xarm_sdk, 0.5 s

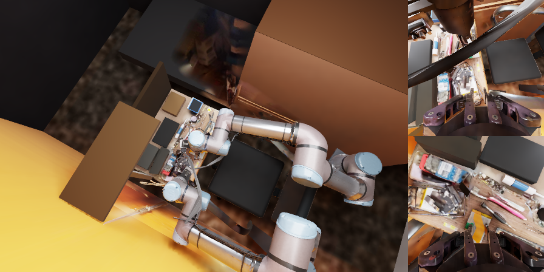R 721 138 25, 0 0 -100, 56 -83 0, 35. L 667 302 81, 5 -25 -97, -100 -5 -4, 26. Camera 557 290 1291, 14 -19 -97, -78 -62 0
right.set_servo_cartesian([720.5, 137.7, 25.1, 180.0, 0.2, 34.3])
right.set_gripper_position(338)
left.set_servo_cartesian([667.1, 301.7, 81.1, -177.5, -14.6, -87.9])
left.set_gripper_position(255)

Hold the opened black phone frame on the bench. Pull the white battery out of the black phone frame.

right.set_servo_cartesian([720.0, 138.7, 16.4, 180.0, 0.3, 34.0])
right.set_gripper_position(444)
left.set_servo_cartesian([667.1, 301.2, 81.1, -177.6, -14.7, -87.8])
left.set_gripper_position(256)
